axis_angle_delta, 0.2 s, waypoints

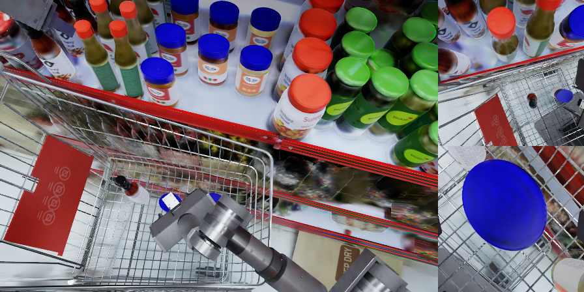R 453 11 -216, 47 21 -86, 53 -85 8, 80. L 648 157 235, 39 -26 -89, -59 -81 -2, 80. Camera 255 -39 562, 42 -11 -90, -13 -99 6

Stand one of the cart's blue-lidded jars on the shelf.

right position: 0.5 0.4 -1.1; rotation: 0.18 -0.75 0.64 0.3
left position: 0.0 0.0 0.0; gripper: 7.9
